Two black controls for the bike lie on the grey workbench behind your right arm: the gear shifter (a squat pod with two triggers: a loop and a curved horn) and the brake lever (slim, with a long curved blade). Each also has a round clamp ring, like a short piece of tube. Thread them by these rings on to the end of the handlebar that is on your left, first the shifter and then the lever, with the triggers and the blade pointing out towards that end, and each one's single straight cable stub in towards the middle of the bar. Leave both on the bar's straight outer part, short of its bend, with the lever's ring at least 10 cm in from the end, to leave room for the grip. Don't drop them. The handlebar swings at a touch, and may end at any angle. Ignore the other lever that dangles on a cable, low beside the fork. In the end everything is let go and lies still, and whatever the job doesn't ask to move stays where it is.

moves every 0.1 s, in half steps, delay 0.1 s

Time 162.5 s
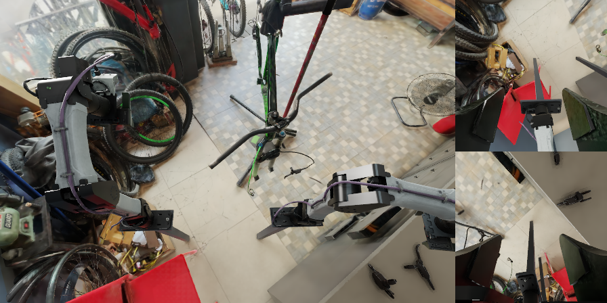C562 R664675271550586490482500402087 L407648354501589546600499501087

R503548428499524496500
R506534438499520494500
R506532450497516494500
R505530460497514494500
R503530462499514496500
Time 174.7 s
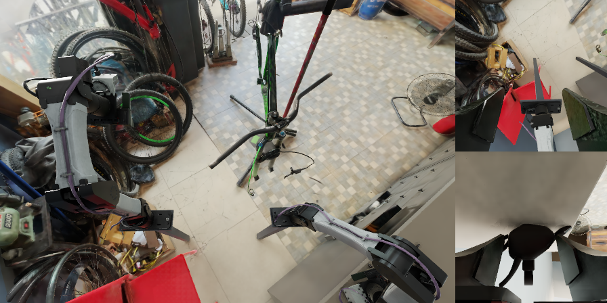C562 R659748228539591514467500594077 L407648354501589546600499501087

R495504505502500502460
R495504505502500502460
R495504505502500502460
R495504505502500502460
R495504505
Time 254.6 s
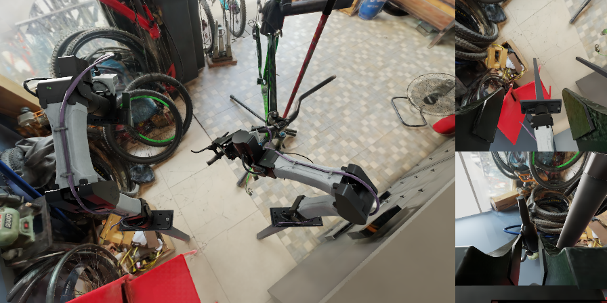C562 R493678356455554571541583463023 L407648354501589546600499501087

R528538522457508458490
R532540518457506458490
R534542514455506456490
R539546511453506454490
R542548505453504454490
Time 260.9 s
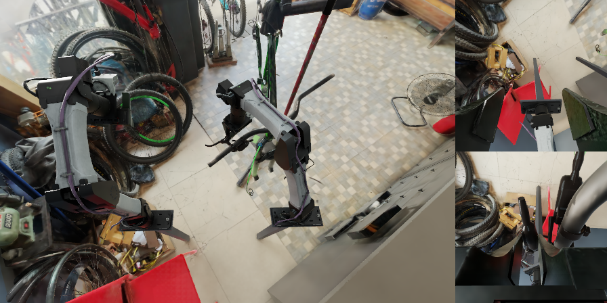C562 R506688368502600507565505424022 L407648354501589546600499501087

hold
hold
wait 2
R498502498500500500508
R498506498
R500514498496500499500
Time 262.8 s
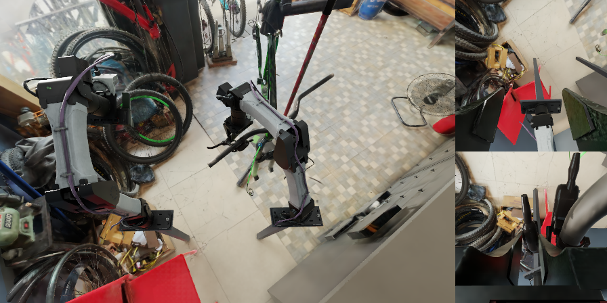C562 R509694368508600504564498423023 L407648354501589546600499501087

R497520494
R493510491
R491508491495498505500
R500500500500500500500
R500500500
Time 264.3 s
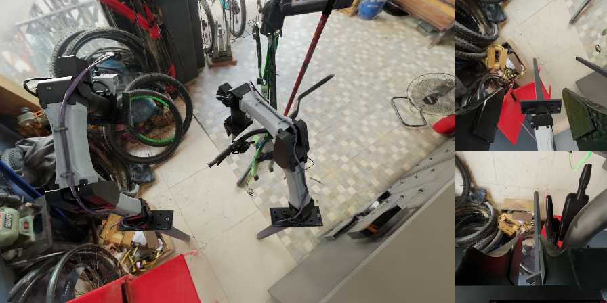C562 R508692370506600507563502423027 L407648354501589546600499501087

R470358484536494531519
R464358479538494533523
R460372479536494531515
R470412486527498524509
R479444493518500516500
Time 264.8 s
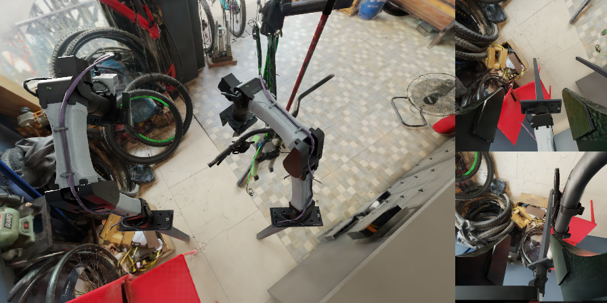C562 R504673367492597524565523427059 L407648354501589546600499501087

R488464498511500511500
R490472497509500509500
R490472497509500509500
R490472497509500509500
R492472497509500509500
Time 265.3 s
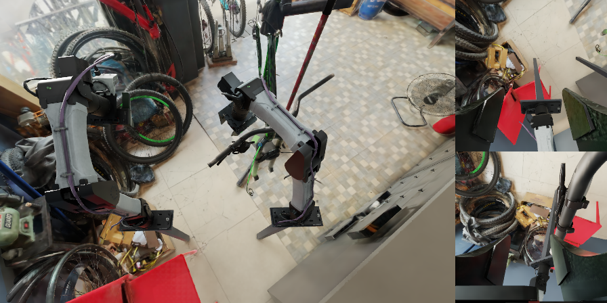C562 R503671367490596527564527428059 L407648354501589546600499501087

R494472497507500507500
R496482498503500504500
R498494500
hold
hold
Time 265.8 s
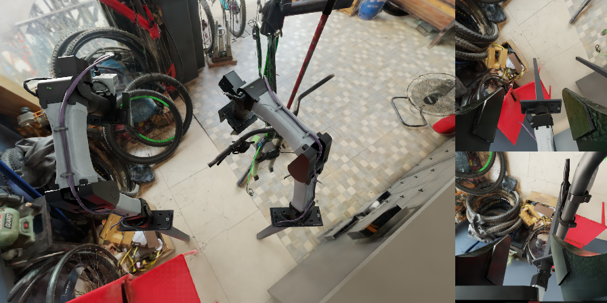C562 R503668366488595529563530428059 L407648354501589546600499501087

hold
hold
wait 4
R500506500
R500506498
R500506498
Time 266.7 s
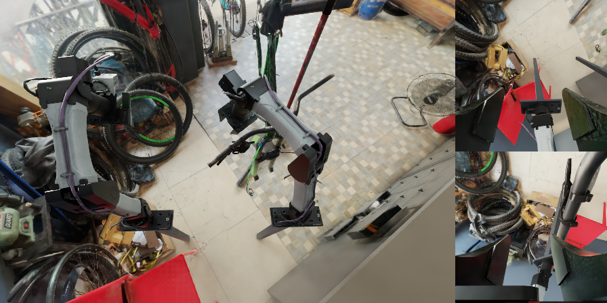C562 R502667367487595530563531429059 L407648354501589546600499501087

R500506498
R500506498
R500506500
R500506500
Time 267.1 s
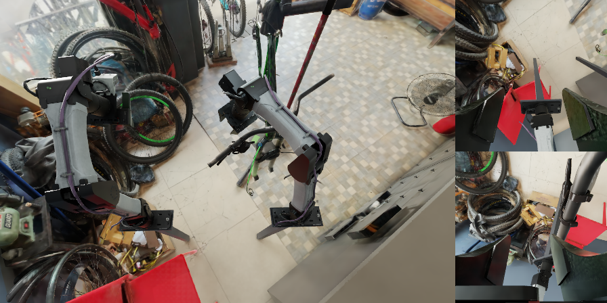C562 R502667367487595530563531429059 L407648354501589546600499501087

done
